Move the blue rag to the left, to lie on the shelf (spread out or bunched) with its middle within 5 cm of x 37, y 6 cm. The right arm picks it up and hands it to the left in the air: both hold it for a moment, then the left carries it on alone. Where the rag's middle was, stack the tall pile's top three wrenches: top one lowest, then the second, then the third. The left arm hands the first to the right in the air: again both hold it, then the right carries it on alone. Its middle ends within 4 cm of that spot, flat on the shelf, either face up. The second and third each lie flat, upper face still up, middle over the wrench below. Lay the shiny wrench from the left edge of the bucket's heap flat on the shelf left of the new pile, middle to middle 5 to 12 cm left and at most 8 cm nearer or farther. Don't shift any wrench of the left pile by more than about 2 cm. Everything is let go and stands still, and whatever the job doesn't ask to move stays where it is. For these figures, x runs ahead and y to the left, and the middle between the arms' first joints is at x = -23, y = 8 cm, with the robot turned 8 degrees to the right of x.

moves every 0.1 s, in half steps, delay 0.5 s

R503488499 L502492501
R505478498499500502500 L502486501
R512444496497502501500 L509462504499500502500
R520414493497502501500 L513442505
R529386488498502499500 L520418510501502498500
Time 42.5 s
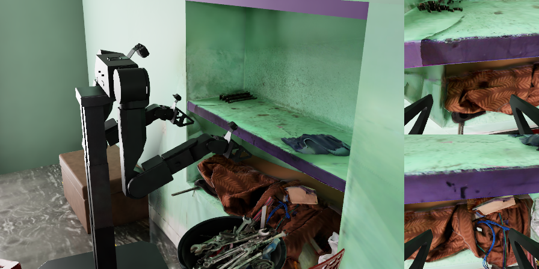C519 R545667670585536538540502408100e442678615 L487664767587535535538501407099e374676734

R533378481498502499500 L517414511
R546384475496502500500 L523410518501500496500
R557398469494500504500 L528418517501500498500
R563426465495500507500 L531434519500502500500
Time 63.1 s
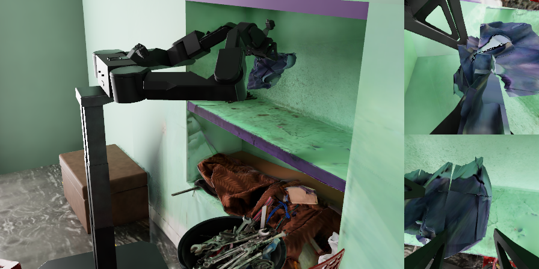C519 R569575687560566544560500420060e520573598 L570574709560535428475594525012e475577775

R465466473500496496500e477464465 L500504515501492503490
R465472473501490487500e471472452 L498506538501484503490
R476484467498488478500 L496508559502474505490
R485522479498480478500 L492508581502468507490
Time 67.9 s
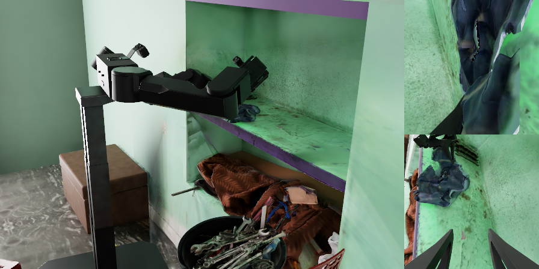C519 R555601691516550585572435525045e513581583 L539639758584552488448585503012e434630799

L498504506
L500502504
L499502504
L499502504
hold
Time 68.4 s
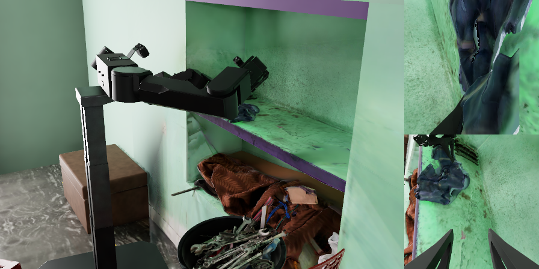C519 R555601691516550585572435525045e514581583 L538640760585552490448585503012e433630799

hold
hold
hold
R500500500500500500460 L505500504
R500500500500500500460 L510500508
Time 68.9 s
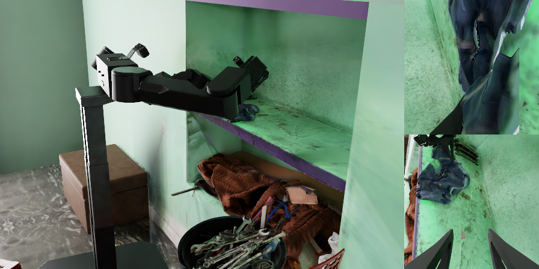C519 R555601691516550585572435525045e514581583 L538640761585553490448585503012e433630799

R500500500500500500471 L518500515
R500500500500500500492 L525504523
L525498523
L520498514
L513500505500500500528
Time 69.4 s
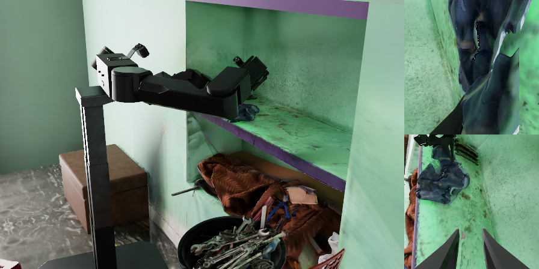C519 R555601691516550585572435525019e514581583 L538640761585552490448585503012e433629799

L508500501500500500528
L505500498502500501522
L505500498
L506498496
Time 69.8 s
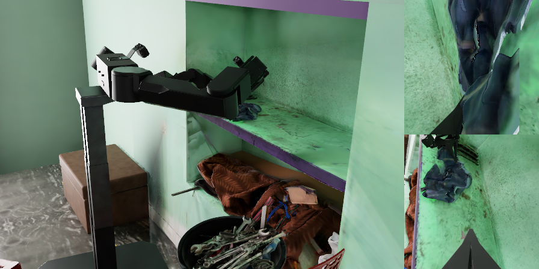C519 R555601691516550585572435525000e514581583 L541640765585552490448585503012e434628800

L506498496
L505498498
hold
hold
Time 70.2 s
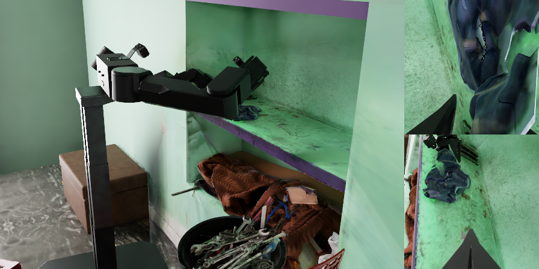C519 R555601691516550585572435525000e514581583 L542640765585552490448585503038e434628800

L494492498
L486486499
L468472500
L452458501
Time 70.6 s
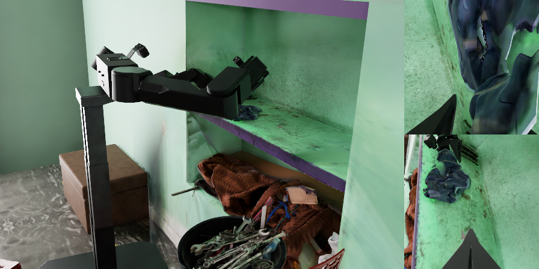C519 R555601691516550585572435525000e514581583 L542640765585553491448585503038e434627800

L445452513495496496500
L447458514491492496500
L461472511484486496500
L474480511478482496500
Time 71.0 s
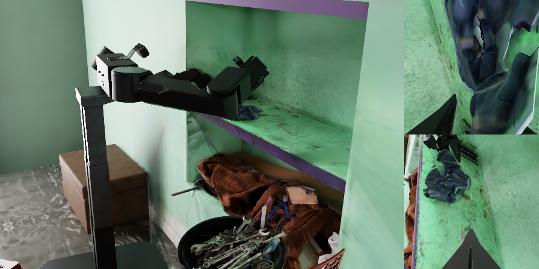C519 R555601691516550585572435525000e514581583 L541640765584554491446584503038e434627800

L487488512474478496500
L494490510473476498500
L499492504471478497500
L499494508470476495500
